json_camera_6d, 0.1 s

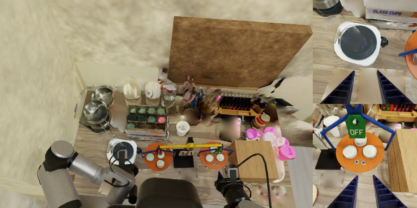R 320 330 1128, -7 -37 92, 100 -5 6, 31. L -150 302 1163, -6 -12 99, 100 -5 6, 46. Camera 1301, 2 -48 -88
{"right": {"position": [0.320, 0.330, 1.128], "rotation": [-0.025, -0.926, -0.377, 0.997, -0.049, 0.055], "gripper": 0.031}, "left": {"position": [-0.150, 0.302, 1.163], "rotation": [-0.044, -0.992, -0.121, 0.997, -0.052, 0.057], "gripper": 0.046}}

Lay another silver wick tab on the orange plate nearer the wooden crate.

{"right": {"position": [0.329, 0.344, 1.120], "rotation": [-0.022, -0.929, -0.370, 0.997, -0.046, 0.056], "gripper": 0.046}, "left": {"position": [-0.150, 0.302, 1.163], "rotation": [-0.044, -0.992, -0.120, 0.997, -0.052, 0.056], "gripper": 0.046}}
